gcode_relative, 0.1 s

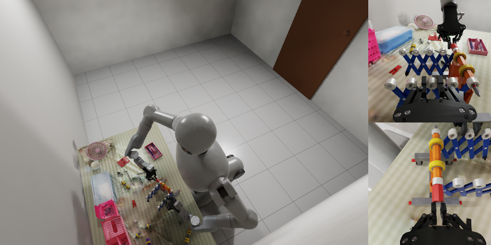R 267 -177 139, -35 67 -66, 89 46 0, 7. L 252 6 150, 46 -88 -11, -89 -46 2, 18. Camera 327 463 1615, -26 -56 -79, -90 43 0

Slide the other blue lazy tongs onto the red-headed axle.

T1 G91 G1 X12.4 Y2.5 Z-5.4 A-2.9 B-0.5 C-1.8 S34.0
T2 G91 G1 X0.1 Y-0.1 Z-0.5 A0.0 B0.0 C0.0 S28.5
